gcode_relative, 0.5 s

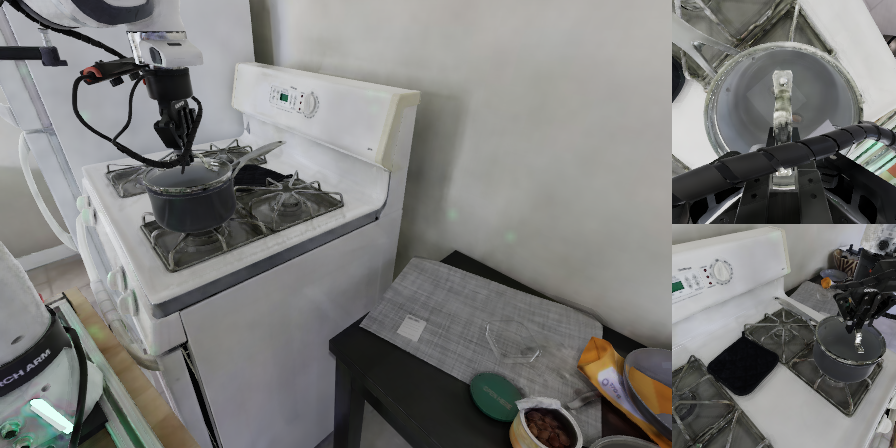R 343 161 170, 0 0 -100, -75 -67 0, 16. Camera 65 -474 404, 65 55 -52, 66 -75 2

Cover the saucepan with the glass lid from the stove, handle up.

G91 G1 X-0.2 Y-0.5 Z-5.3 A0.0 B0.0 C0.0 S0.0
